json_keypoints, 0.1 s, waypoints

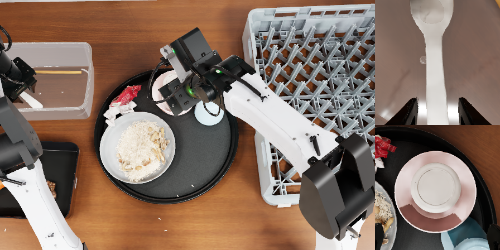R 409 41 132, 39 27 -88, 58 -82 0, 89. L 449 455 29, -2 0 -100, 75 -66 -2, 35. Camera 24 43 888, 36 -1 -93, -2 -100 0
{"right": {"points": [362.2, 8.4, 238.0, 377.6, 85.7, 132.3, 440.7, -3.7, 132.7]}, "left": {"points": [451.3, 454.9, 148.7, 469.8, 437.1, 28.3, 428.3, 473.6, 29.2]}}

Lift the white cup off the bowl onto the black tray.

{"right": {"points": [365.3, 10.5, 232.0, 382.1, 88.5, 127.1, 445.0, -0.2, 127.6]}, "left": {"points": [451.3, 454.6, 148.6, 471.0, 436.2, 28.4, 429.2, 472.9, 28.8]}}
